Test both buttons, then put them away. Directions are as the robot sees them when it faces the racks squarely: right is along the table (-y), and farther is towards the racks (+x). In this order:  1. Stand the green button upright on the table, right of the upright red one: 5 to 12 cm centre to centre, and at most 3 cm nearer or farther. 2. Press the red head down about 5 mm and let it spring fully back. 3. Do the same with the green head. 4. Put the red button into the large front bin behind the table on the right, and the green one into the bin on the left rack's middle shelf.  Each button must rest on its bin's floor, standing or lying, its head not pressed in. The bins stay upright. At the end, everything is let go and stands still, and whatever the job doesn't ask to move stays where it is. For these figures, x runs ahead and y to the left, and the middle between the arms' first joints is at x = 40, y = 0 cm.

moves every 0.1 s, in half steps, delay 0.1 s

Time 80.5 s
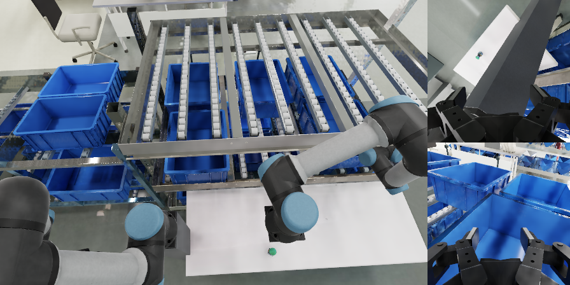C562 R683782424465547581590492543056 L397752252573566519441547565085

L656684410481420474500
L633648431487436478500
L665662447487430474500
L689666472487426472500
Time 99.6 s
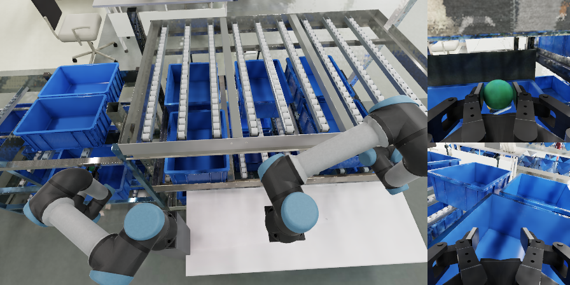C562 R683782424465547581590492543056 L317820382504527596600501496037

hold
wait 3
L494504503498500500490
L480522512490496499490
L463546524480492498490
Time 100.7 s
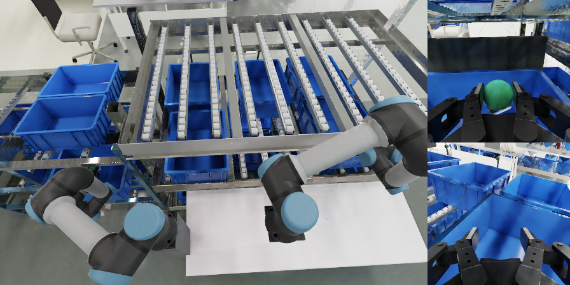C562 R683782424465547581590492543056 L312830385501539592600498500037

L430672530428490499490
L442676517424494499490
L457668503423500501490
L471648492428504499490
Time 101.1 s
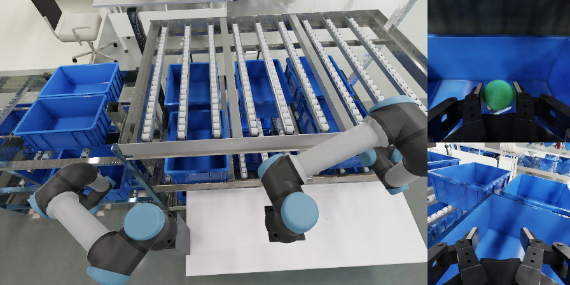C562 R683782424465547581590492543056 L303850389497563578600498506037

L482622486437506501490
L490590485454506500490
L495558489470506500490
L497532494482504500490
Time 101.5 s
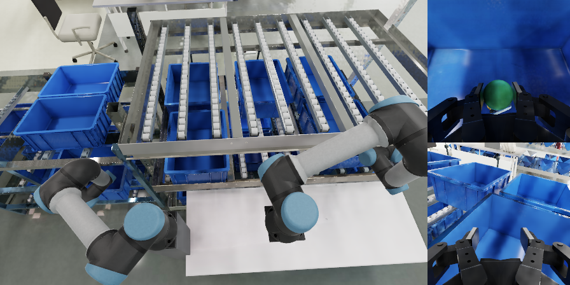C562 R683782424465547581590492543056 L300865388498581558600499504037

L498516496492502501490
L498508500
hold
hold
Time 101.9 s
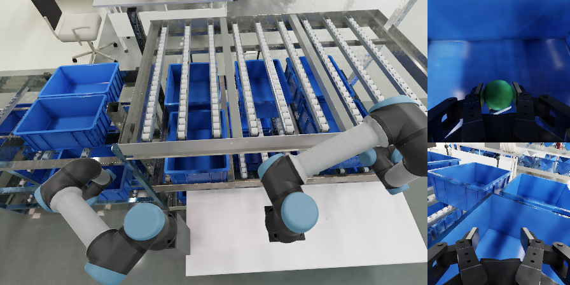C562 R683782424465547581590492543056 L300868387498584554600500503037

hold
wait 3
L502510504
L501520510
L500530516
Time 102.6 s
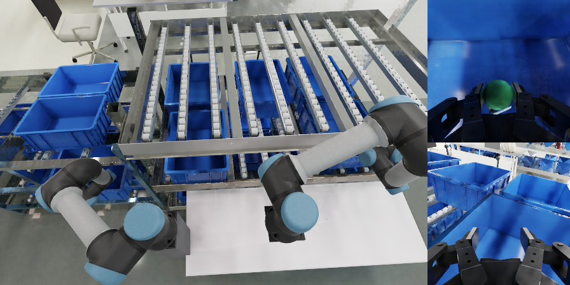C562 R683782424465547581590492543056 L300869388498584554600500503037

L500536520
L499538522
L500536520
L500530516
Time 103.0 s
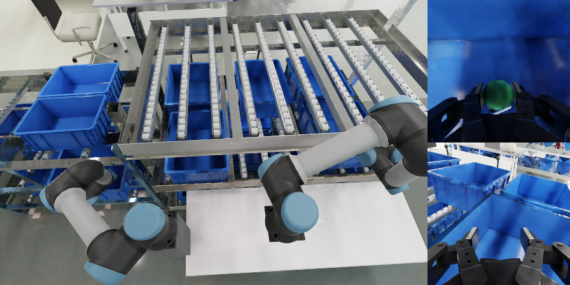C562 R683782424465547581590492543056 L300872390498584554600500503037

L499526512
L499518508498500500519
L499512506498500500519
L500508504500500498519
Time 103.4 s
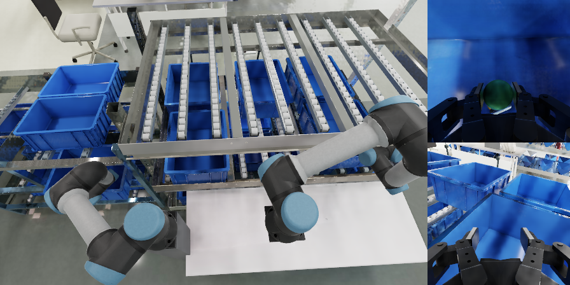C562 R683782424465547581590492543056 L299876392498584554600500503037

L500504502500500498519
L500502500500500498517
hold
L501490494
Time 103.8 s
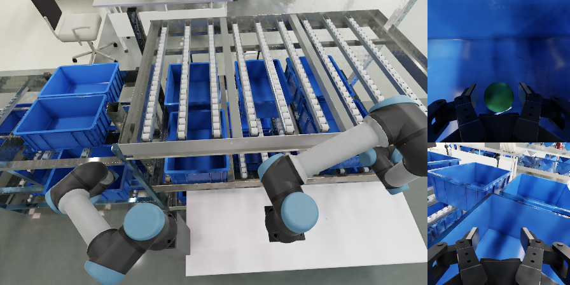C562 R683782424465547581590492543056 L299876392499584554600500503056

L501480488
L500468482
L498458480
L496452479
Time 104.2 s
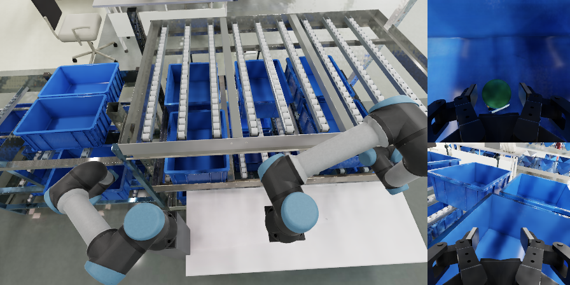C562 R683782424465547581590492543056 L300876391499585553600499503056

L496448479
L496454483
L495464487
L495474493
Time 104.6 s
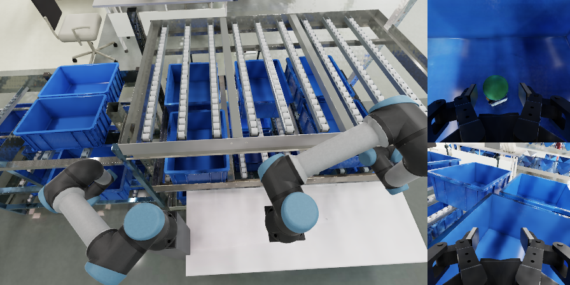C562 R683782424465547581590492543056 L301871388500585553600499503056

L494482497
L494486501
L494488501
L494492501
